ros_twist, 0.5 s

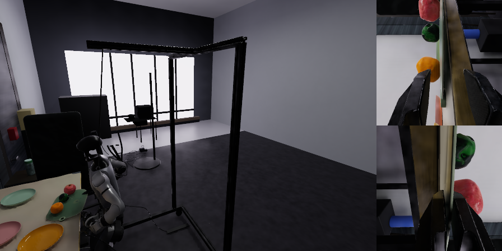R 127 -189 5, 99 15 0, 0 1 100, 5. L 119 50 6, 44 -90 -1, -1 1 -100, 32. Camera -40 1221 850, -42 -87 -26, -90 44 0

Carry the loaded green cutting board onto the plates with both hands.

right_twist: {linear: {x: 0.003, y: 0.019, z: 0.000}, angular: {x: 0.00, y: 0.00, z: 0.09}}
right_gripper: {position: 0.000}
left_twist: {linear: {x: 0.007, y: -0.008, z: 0.000}, angular: {x: -0.01, y: 0.01, z: 0.00}}
left_gripper: {position: 0.019}
